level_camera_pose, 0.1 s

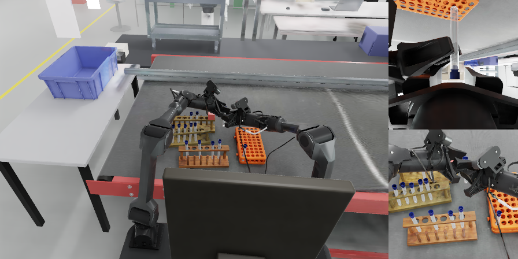R 150 724 1007, -67 31 67, -71 -1 -71, 11. L 143 683 1011, 84 42 34, -38 0 93, 36. Camera 927, 0 63 78, 100 0 0
R538681502433531567429499429011 L536671503584542534462500593036

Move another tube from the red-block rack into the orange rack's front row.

R538680502433531567429500429005 L535670503584542534463500593036
